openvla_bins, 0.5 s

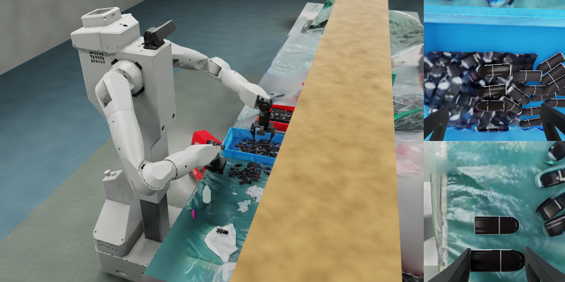R 28 152 2018, 14 54 83, 94 20 -29, 51. L 279 -13 2128, -1 85 53, -96 -15 22, 89. Camera 1307, 0 -83 -56

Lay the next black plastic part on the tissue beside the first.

141 146 73 128 128 128 28 128 128 128 128 128 128 255
